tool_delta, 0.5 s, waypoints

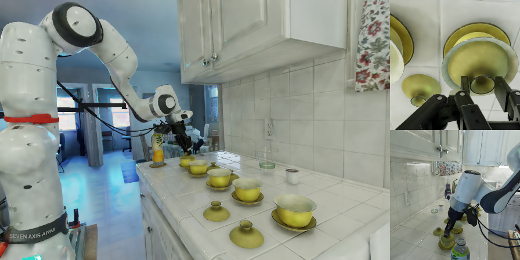R -47 193 949, 28 95 15, -51 1 86, 34. Camera 280, 0 9 100, 100 5 0

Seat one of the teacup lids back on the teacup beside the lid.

R501502503500500501512
